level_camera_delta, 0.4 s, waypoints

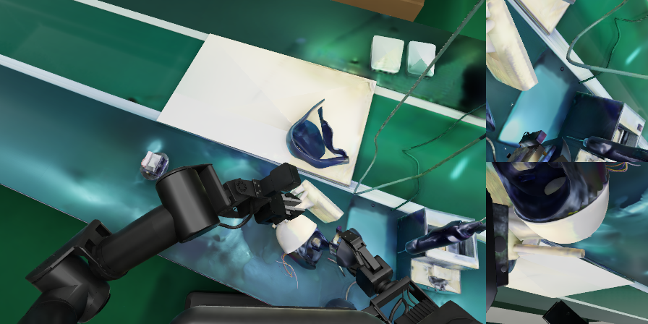R 244 711 89, -43 46 78, -22 -89 40, 90. L 130 678 171, 77 64 7, 20 -13 -97, 17. Camera 892, 0 92 40, 100 0 0

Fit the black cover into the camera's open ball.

R525540448476502469459 L524529463505479534485
